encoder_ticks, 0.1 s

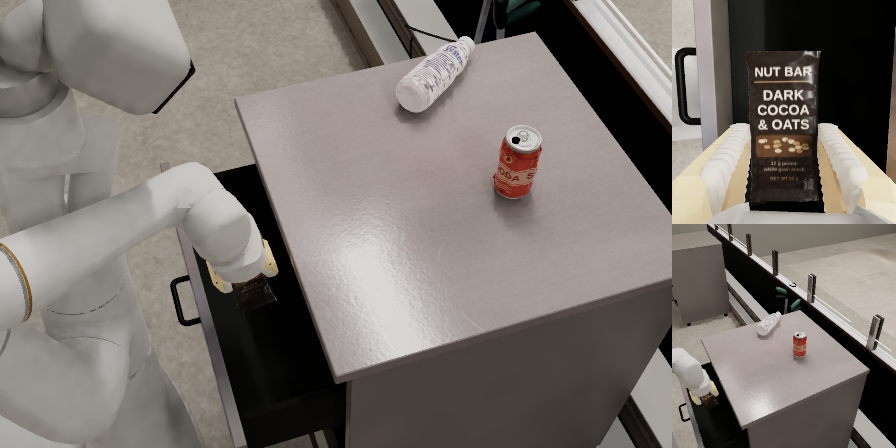R joints -16 -27 52 128 28 53 -64, 250 -43 -60, 17 25 -95, 99 -6 16, 56. Camera 111 -797 1018, 22 58 -78, 93 -36 0
1867,1742,2638,3507,2370,2647,1315,56

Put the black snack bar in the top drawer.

1871,1751,2649,3530,2374,2618,1316,45
